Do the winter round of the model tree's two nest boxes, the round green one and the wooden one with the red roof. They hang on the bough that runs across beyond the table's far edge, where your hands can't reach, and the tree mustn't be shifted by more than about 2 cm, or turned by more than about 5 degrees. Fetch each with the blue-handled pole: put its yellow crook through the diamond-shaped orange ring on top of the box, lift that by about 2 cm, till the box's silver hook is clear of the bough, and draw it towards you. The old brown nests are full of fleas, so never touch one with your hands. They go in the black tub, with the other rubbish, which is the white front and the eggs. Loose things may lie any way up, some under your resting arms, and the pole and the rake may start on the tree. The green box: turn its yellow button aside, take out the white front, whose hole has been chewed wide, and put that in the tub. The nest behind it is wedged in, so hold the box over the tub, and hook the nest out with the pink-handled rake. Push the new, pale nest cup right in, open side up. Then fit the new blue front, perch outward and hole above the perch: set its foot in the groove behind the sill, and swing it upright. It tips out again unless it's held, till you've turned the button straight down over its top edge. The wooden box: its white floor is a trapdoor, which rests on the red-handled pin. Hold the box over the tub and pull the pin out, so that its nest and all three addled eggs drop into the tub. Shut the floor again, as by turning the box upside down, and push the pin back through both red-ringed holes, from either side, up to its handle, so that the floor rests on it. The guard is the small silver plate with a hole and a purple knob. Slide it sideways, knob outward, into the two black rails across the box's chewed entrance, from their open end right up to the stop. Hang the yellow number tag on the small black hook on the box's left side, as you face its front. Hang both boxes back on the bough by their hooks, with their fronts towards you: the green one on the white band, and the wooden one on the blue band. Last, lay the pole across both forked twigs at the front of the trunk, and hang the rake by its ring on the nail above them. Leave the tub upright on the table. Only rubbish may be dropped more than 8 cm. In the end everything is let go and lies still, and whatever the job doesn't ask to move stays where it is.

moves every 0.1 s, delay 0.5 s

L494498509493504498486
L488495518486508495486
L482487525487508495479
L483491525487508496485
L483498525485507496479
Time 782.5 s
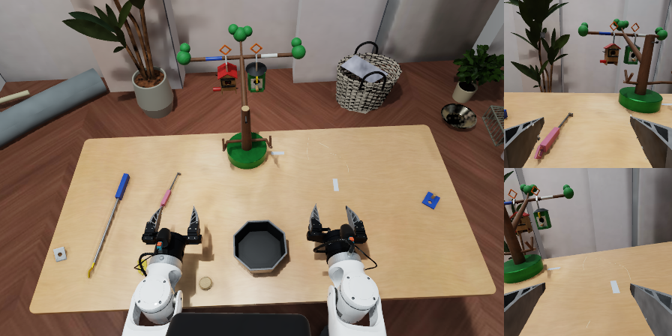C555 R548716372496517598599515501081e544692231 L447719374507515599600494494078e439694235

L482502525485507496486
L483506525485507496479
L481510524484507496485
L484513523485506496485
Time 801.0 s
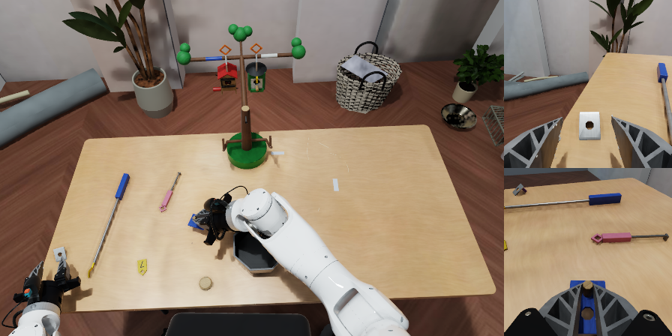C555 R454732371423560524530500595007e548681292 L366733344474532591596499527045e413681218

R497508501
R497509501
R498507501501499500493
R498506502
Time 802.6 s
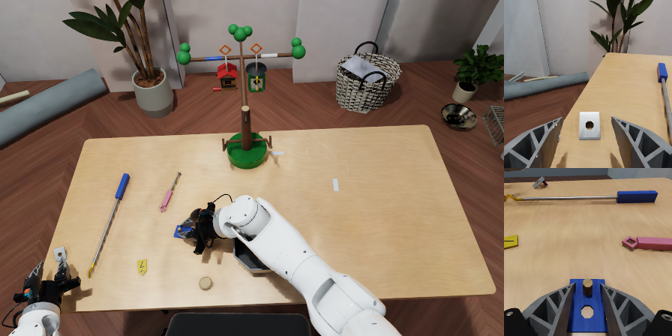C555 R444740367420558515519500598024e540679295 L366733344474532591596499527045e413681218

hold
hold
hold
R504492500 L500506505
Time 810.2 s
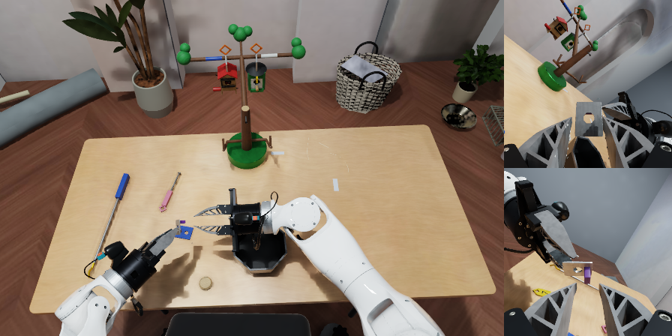C555 R460701354401511500495457590021e564682286 L452704350563505578549420466027e417685223

R492502499
R493501500
R494502500
R497502500501500500479
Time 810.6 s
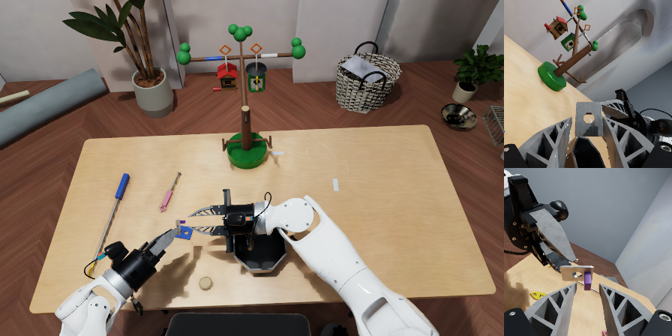C555 R456702354401511500495457590021e561682287 L452704350563505578549420466027e417685223

R499501500500500500479
R500501500500500499492
R500501500500500499494
R500501500500500499494
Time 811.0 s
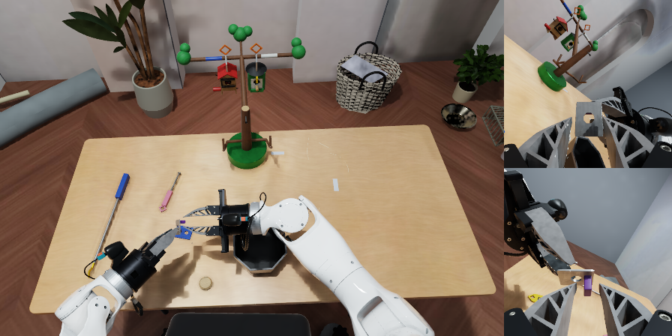C555 R454702354401511500495457590014e560682287 L452704350563505578549420466027e417685223

R500501500500500499494
hold
hold
hold
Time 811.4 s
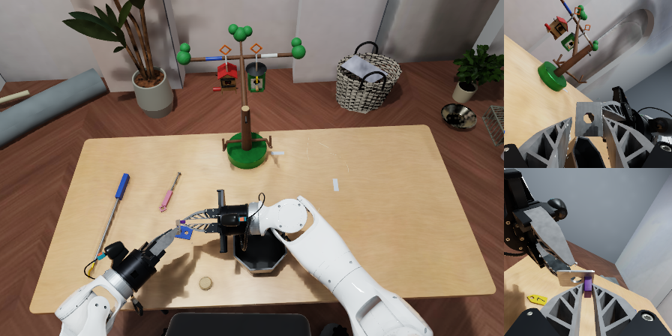C555 R454702354401511500495457590006e560682287 L452704350563505578549420466027e417685223

hold
L500500500500500499520
L500500500500500499520
L500500500500500500516
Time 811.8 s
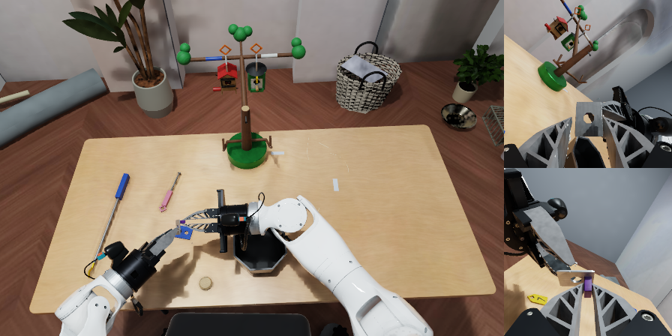C555 R454702354401512500494457590006e560682287 L452704350563505578549420466027e417685223

hold
hold
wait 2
L491500490
L483499479
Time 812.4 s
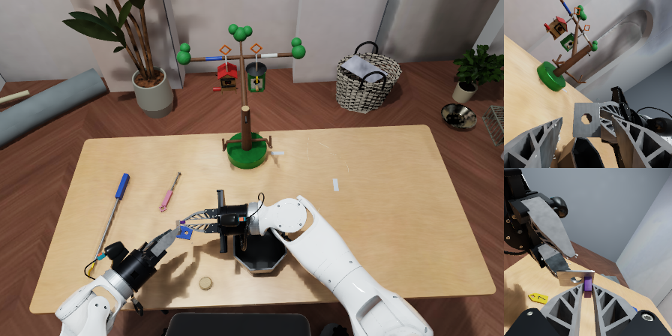C555 R454703354401512500494457590006e560682288 L452703350563504578548419466046e417685222

R505504505507501497494 L476502480499499503500
R510509510514501493494 L475505486499499506500
R512510510516501492494 L473509501499497511500
R512509509516501493494 L471514513497495515500
R507507504510500495494 L481508512498497510500
R506507505510500495494 L481507512499498510494
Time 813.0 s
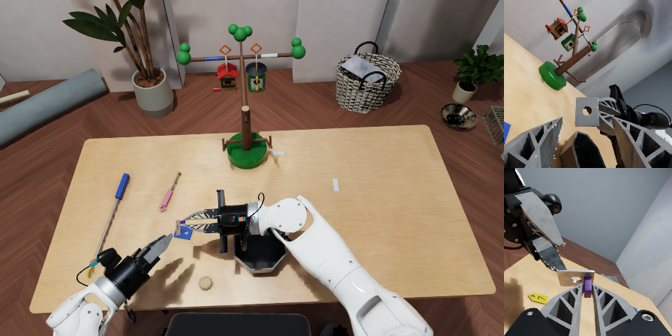C555 R455704356401516502494451587006e561682288 L445704344562506578550420466046e415682219

R508508508514500493494 L474513515498497514494
R507506506509500495494 L480508512499497510500
R505505505509500495494 L481508512498497510500
R506508507514499492494 L475513516497497514500
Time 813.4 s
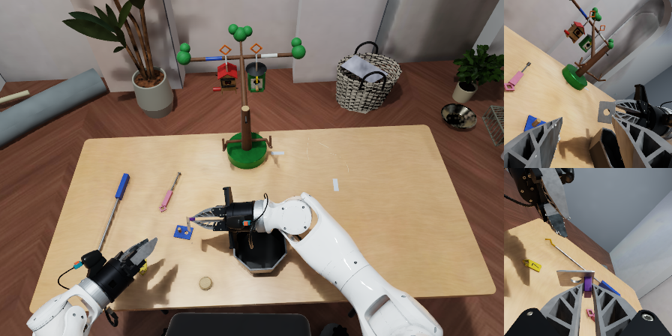C555 R460708359403524506490438578006e564681288 L437708347557517580563428471046e412681219

R504505505510499494494 L482507512498499510500
R504505506509499494494 L482508512497499510495
R505509508513499492494 L475513516496498515495
R504505505509499494494 L482507512498499510500
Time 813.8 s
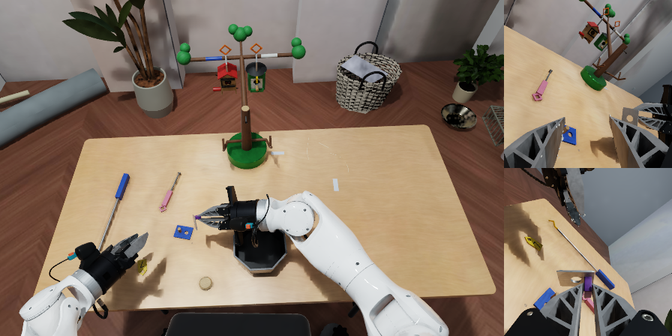C555 R463711362406531512484427567006e566680288 L429713352550529582575439476040e408681223

R502505504509498494494 L483508512497499510500
R504508508513498491494 L476514515495499514500
R502505505509499494494 L482507512498500510500
R502505505509498494494 L482508512497500510495
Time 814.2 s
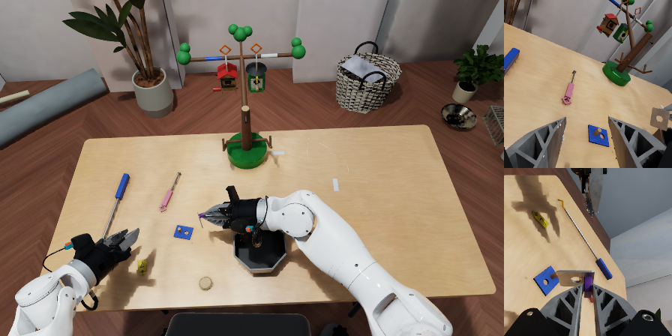C555 R465714366410540517474419553006e568679289 L419718358540542582587454480036e404680229

R503508507512497491494 L475514515495500514495
R502505505508498493494 L482507513497500510500
R501505505508498493494 L482508512496500510500
R503507508512497490494 L475513515494500514500
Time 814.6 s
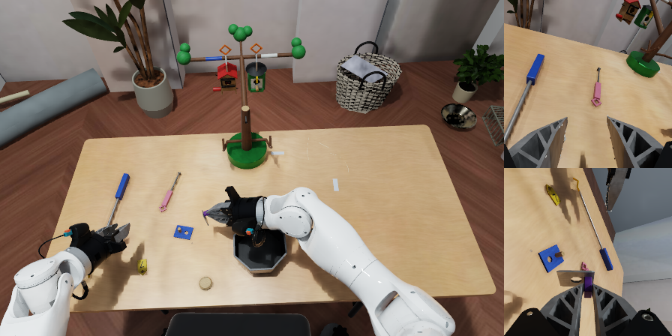C555 R467717368413545521466416542006e568678290 L412721363533550580592466483036e400679234

R501505505508498493494 L481507513496500509500
R500504505508497493494 L483508512496500509500
R501507507511496490494 L475513515494501514500
R500504505508497493494 L482508512496501510500
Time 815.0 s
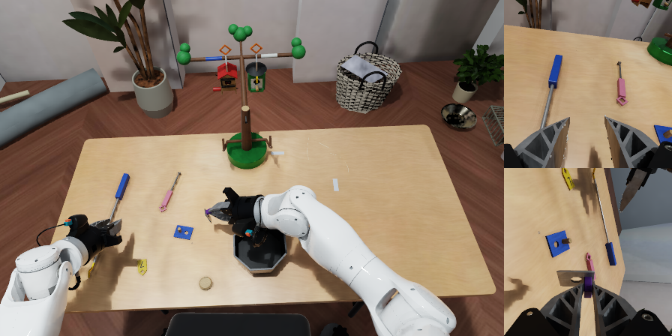C555 R468720371419553526453416527006e569676291 L402727369522561576598484485031e396677242

R499505505508497492494 L493501506499500503500
R500507508511496489494
R498507508512495487494
R498507509512494487494
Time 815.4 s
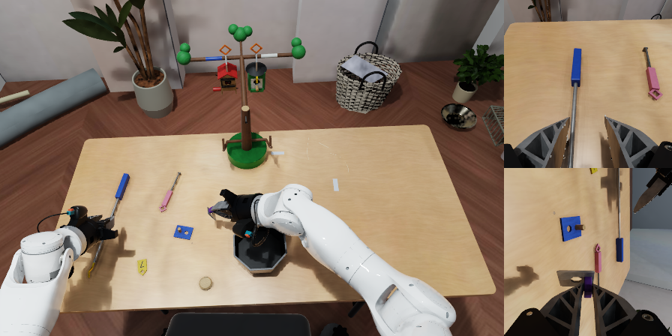C555 R469722374425559530442419514006e568675293 L394732374512569572599499485031e393676249

R497507508511494487494
R497507508511494486494
R496506508510493485494
R495505508510493486494
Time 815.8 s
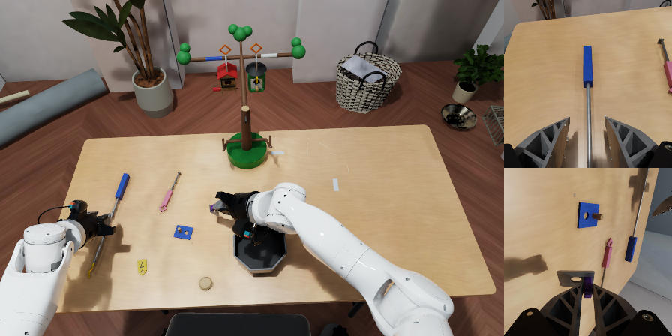C555 R470725377433566536429429498006e567673296 L393732375511569571599500485031e392675252

R494505508510493486494e485495509
R494506507509493485494
R492505507508493485494
R491504507508492484494
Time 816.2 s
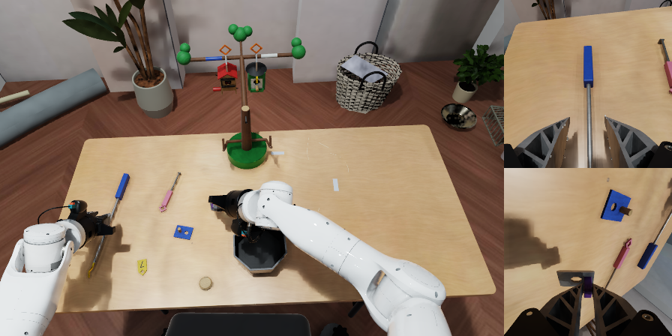C555 R469728380443572540419444483006e564671300 L393732375511569571599500485031e392675252

R490504507508492484494
R489503508508492485494
R490505507507492485494
R490506507507493485494 Le496496500
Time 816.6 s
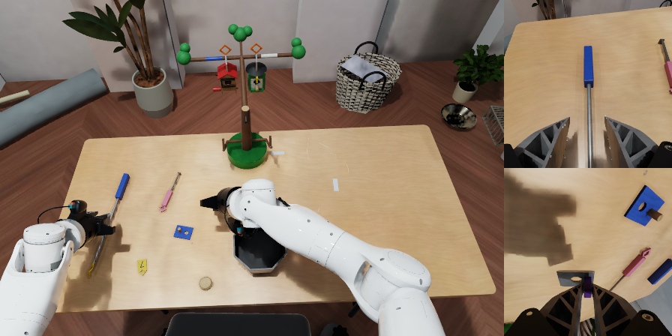C555 R467730384455577544411466469006e557668305 L393732375511569571599500485031e392675252

R494509504505496491494 Le496496500
R497511501502498497494
R501511501
R499510500500499498494
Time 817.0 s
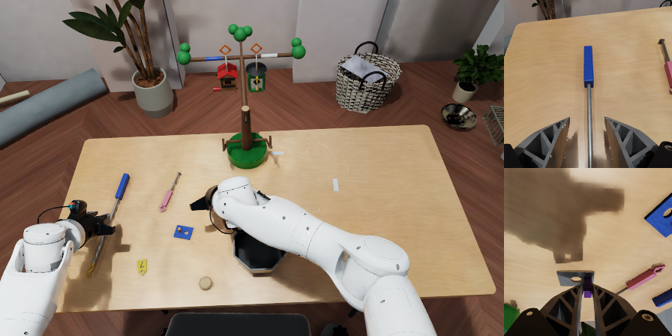C555 R463732387467581548411490456006e549664309 L393732375511569571599500485031e392675252

R499509499
R499508499
R499508500
R499508499
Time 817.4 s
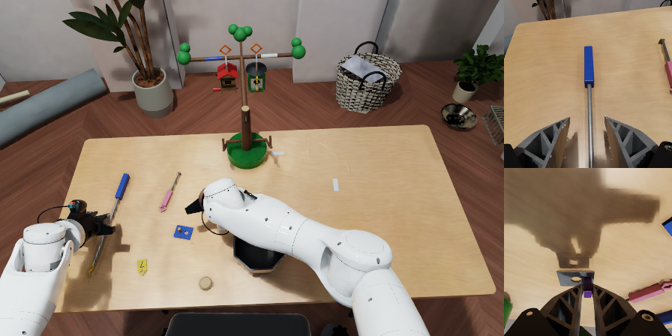C555 R462736388472582550412499452006e543662310 L393732375511569571599501485031e391674252

R499505499500500500514
R499502499500500500514
R499501499501500500510
R499501499
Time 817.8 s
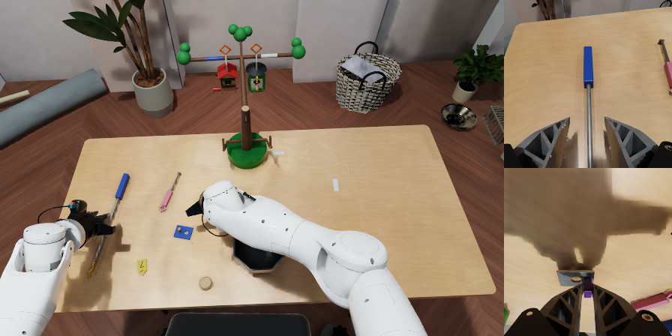C555 R462739388472582550412500452006e541663310 L393732375511569571599500485031e391674252

R499501498
hold
hold
hold
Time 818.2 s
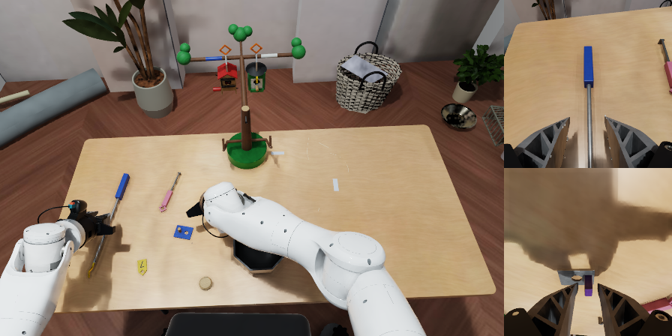C555 R462739388472582550412500452019e541663310 L393732375511569571599500485031e391674252

hold
hold
R501491498 L501508502499499500500
R502485496 L502514504
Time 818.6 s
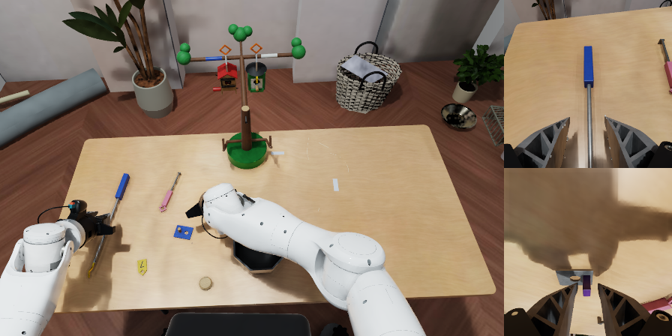C555 R462740388472582550412500452019e542663310 L393732375511569571599500485031e391674252

R502484497 L503512505
R501486499 L502509505
R501487499 L501508505
R501489499 L502507504
R502490500 L502506504
R502491500 L502505504
R501491500 L502505503501499500500
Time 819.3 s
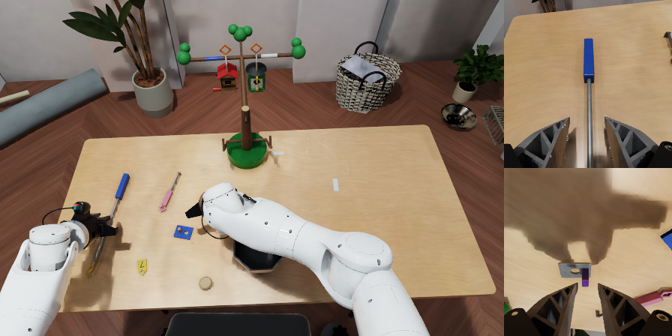C555 R463735386473582550412500452019e545663310 L393737376510570571599501486031e393675254

R500494500 L502504503
R500497502 L502505502
R501498502 L501502502500500500469
R501498502 L502501502500500500469
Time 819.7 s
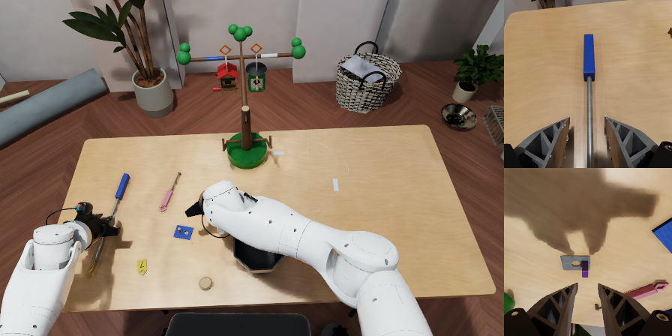C555 R463731385472582550412500452019e547663310 L393740378510570571599501486031e394676256

R501498502 L501500502500500500484
R500498501 L501500501500500500495
R500499501 L501500501500500500495
L501500500500500500495
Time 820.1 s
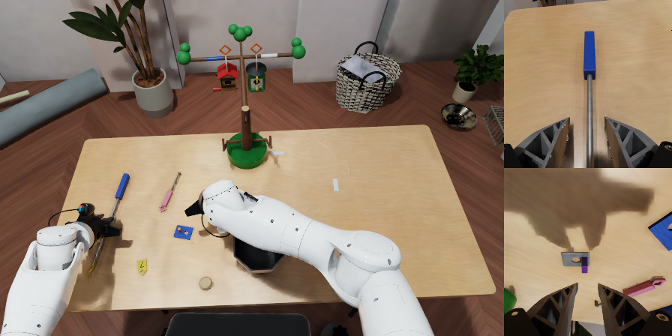C555 R463731385472582551412500452019e547663310 L393741378509570571599501487011e394677256

hold
hold
hold
hold
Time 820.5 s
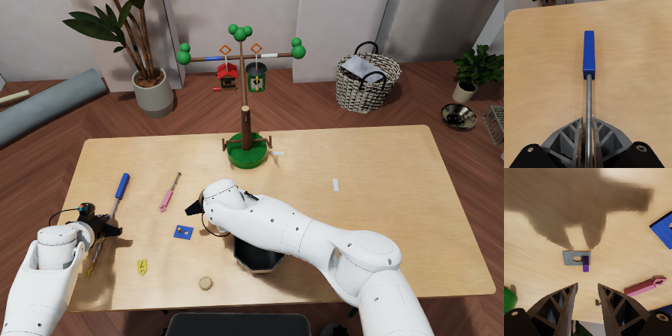C555 R464729385473581551413502451019e550662310 L394741378509570571599501487006e394677256

R507491500505496496500 L500487500
R514481500511492492500 L500475500
R517477500514490490500 L500467503
R516478499513489490500 L501468503501501500495
R514482499511491492500 L512473510501506501495
R512484499510493493500 L522479516501510502495
R511486498509494493500 L528481519501511502495
R506492498505496495500 L515488512500506501495
R506492499505496495505 L515488513500506501495
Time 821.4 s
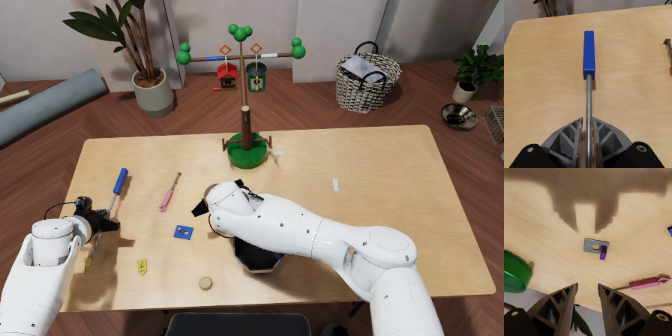C555 R470722386475576560420520443019e555659311 L395731378509570571599500486006e393675257

R508488500508495494505 L522486516500509502495
R511486500509495493500e511483505 L527482520501511502495
R507492498505496495500e507485505 L516488513501507502495
R507491499505496494500 L517488512501507502495
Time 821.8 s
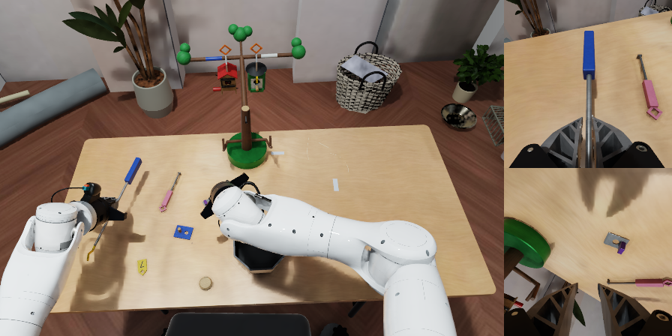C555 R474716386477570567428534439020e562655312 L404724384518571569596502473006e391672263

R509489499507496493500 L524486513501509502495e497489518
R511486499509495493500 L528481516502511501495e498487522
R507492499506496495500 L517487511501507501495
R507492499505497494500e504485504 L517488510501507502495
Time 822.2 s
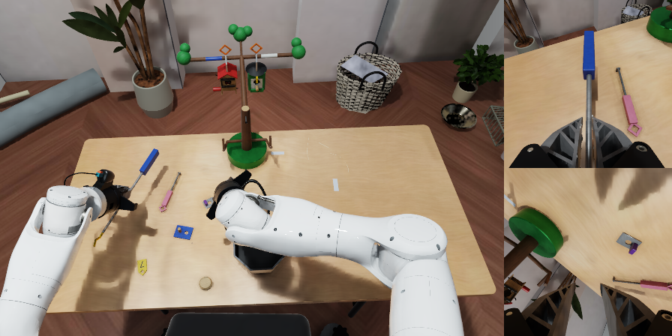C555 R477711386478566572434544439023e565651313 L413720389524571567593504463006e391670269

R509488499507496493500e505481505 L526486510502510502495
R511485500508495492500 L532481512502512501495
R508491499505497494500 L520487509501508500495
R507491499506497494500 L519487508502507500495
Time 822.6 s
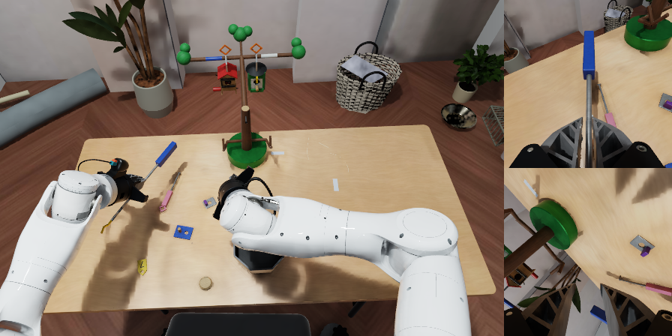C555 R481706386480561577443557440023e568646314 L423714394532571563586506450006e391667276

R509488499507496492500 L526486507502510501495
R511487499508496492500e504480503 L533481509503512501495
R507491499506498495500e500481504 L520486507503507501495
R508492499505498493505 L520487505503507500495
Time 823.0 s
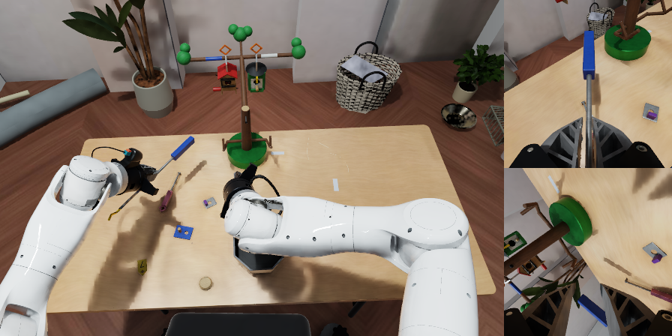C555 R484702386482557580451566443023e570641315 L433709397539570560579508440006e393665282

R508488499506496492505 L527485504503511501495
R509485499508496491500 L533481506503512501495
R507492499505498494500 L520487505502507500495
R506492498505498494500e497481503 L520487503503507500495
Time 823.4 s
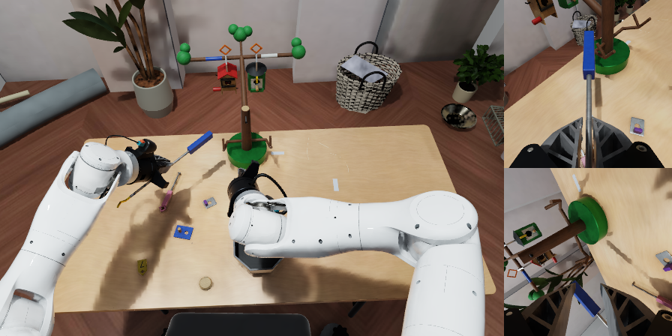C555 R488697386484550585460575448023e572636315 L443704399545569557571511430006e395663288

R510488499507498492500e497475503 L526486501503510500495
R510485499508496490500 L534481501504512500495
R506492498504497493500 L520487502503507500495
R507492499504498494500 L521487500503508500495
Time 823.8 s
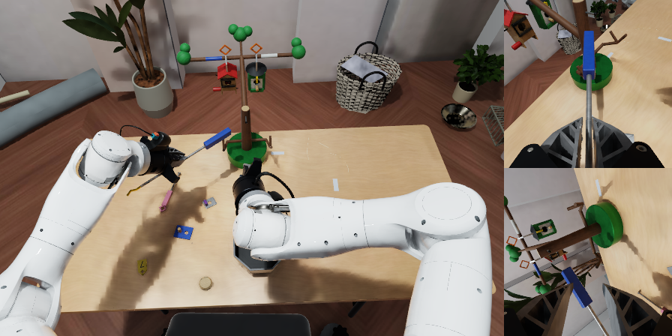C555 R492692386486545588471584453028e572629316 L455698400553567552559514421006e398661293

R509489499506498492500e494478502 L527486497504510500495
R512486499508498490500e491473502 L533481497505511499495
R506490499506498493500 L520488498503507500495
R506493499504499493500 L520488496503507500495
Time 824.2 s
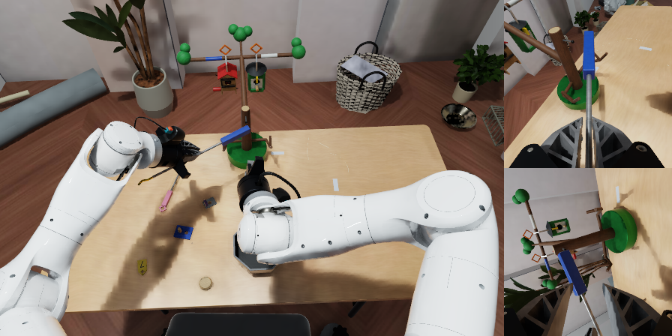C555 R495688386487539591481589459028e572622317 L465693400559565547549517415006e400660297

R508490498506499491500e491479500 L526485493504510499495
R509487498507498491500e488474500 L531482492505511499495
R506491499505498493500 L520488495504507500495
R506493499503499494500 L517490495503506499495
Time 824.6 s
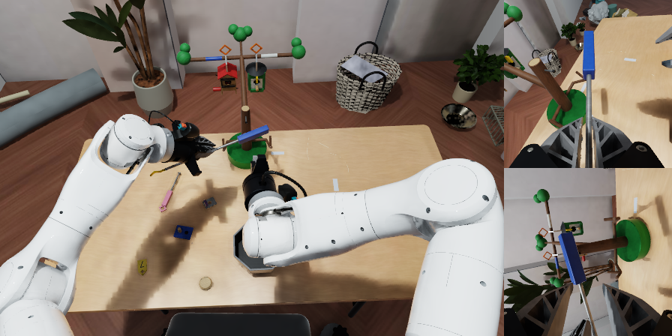C555 R499683386490532594493594467028e570614317 L476688398566563542537522410006e403658300

R505494498503499494500e488481499 L517490495503506499495
R504493499504499495500e484479499 L516490496503506500495
R503494499504498495500 L512492497503505500495
R504497499502499497500 L510494498502503499495
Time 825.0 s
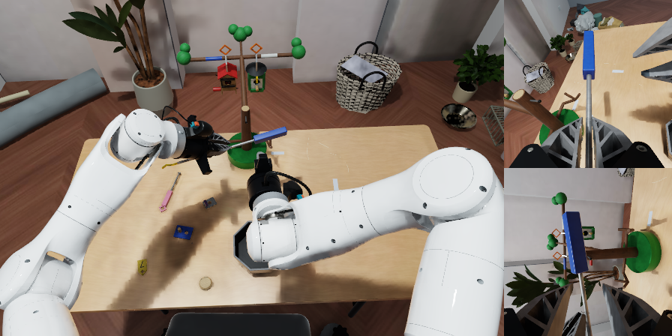C555 R502678386492526596504596474028e566608317 L486683395571560537526526407006e405657303

R503497499502499498500e488487499 L508495498501503500495
R502497499502499498500e484484499 L507495498501503500495
R501497499502499497500 L506495499
R502498499501499497500 L506496498501502500495
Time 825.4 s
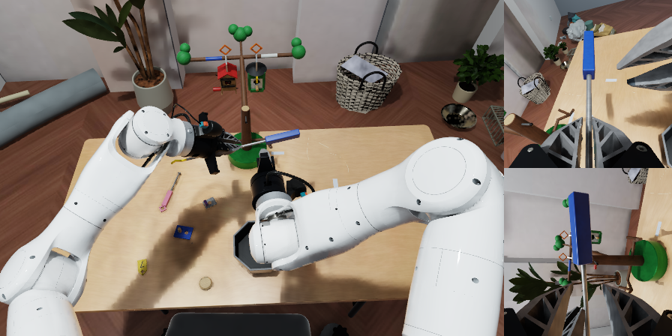C555 R504676386492523597510597478028e563603317 L491680394574558534520529406006e407657304

R502498499501499497500 L507495498502503500495
R501499499e487490498 L504496499
Re487491499 L502498500
hold
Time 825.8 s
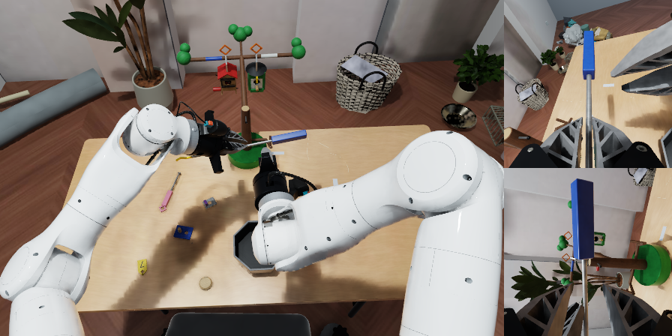C555 R505674386492521598513597480028e559598316 L494678392575558532517530406006e408656305

hold
hold
hold
hold
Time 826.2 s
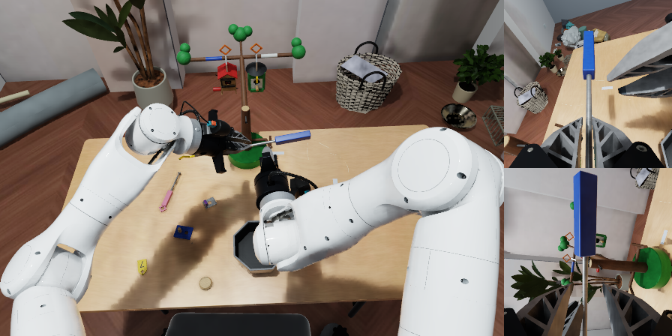C555 R505674386492520598515597481028e557596316 L496677392576557531515531406006e408656306

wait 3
R501501507501500500500
R501501514502500500500
R502502512
R501502510
R500502510e490499501
R500501510501501500500e489499501
R500500509
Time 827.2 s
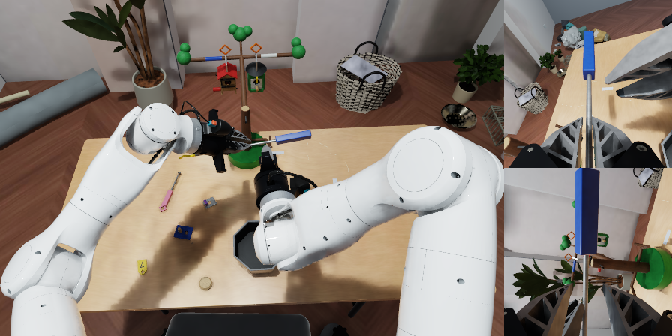C555 R505674388492518598516597483028e556596316 L496677392576557531514531406006e408656306

R500501509
R500502508
R500501507
R500501506
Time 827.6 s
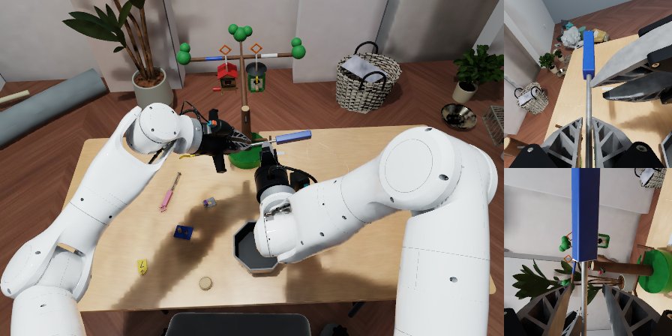C555 R505675392492518598516597483028e554597317 L496677392576557531514531406006e408656306

R500501504500500500471
R500501502500500500471
R500501501500500500486
hold
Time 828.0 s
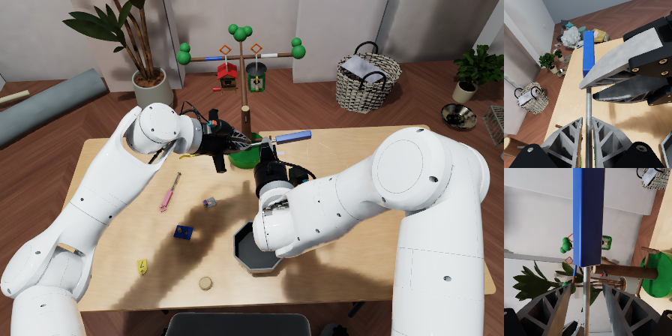C555 R505675395492518598515597484028e552597317 L496677392576557531514531406006e408656306

hold
hold
hold
hold
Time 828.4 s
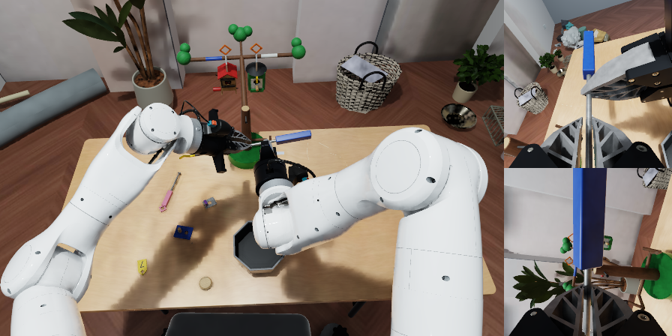C555 R505675395492517598515597484003e552597317 L496677392576557531515531406006e408656306

hold
hold
L500500499500500500520
L500500499500500500520
L499501500500500500514
L498501501
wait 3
L491494496
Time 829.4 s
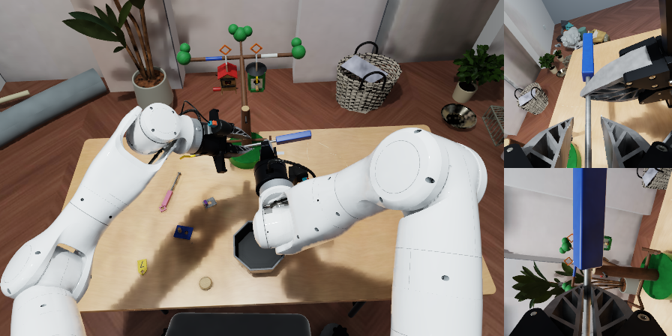C555 R505676395492518598516597484003e552597317 L496677392576557531514532406025e408656306

L483488493
L481485493
L485486493501501500500
R511501503495500502497 L499489500503505502505
R522503507491500503497 L511492508505508504505
R531502511491501503497 L520494512507510505508
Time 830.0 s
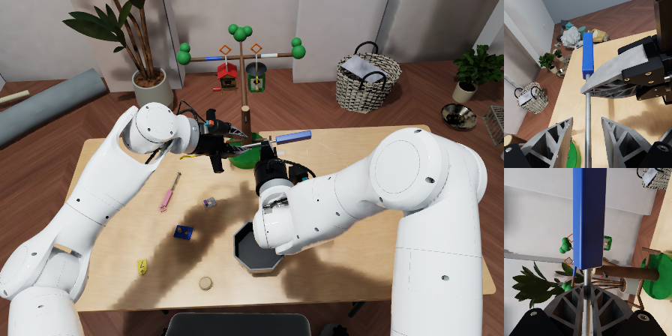C555 R505675395492518598516597484003e552597317 L492675391576557531514531406025e406655305

R531503510490500503497 L521496513507511505506
R528502509491501503497 L521496512506510505508
R525500509493501502497 L517497511505508504505
R519501507494500502497 L514497509504506503500
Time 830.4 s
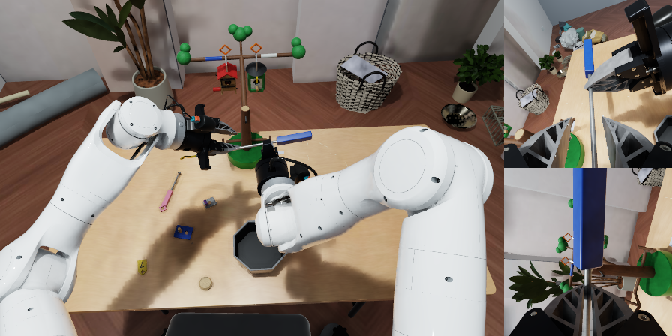C555 R509676396491524597513597477003e555595315 L491670391576558528508535407029e405652306

R513499505497501501497 L508499506502503502500
R510500504498501500497 L507498504502503502500
R510501504497500501497 L507499504502504502500
R511500505497501501497 L509498503502504501500
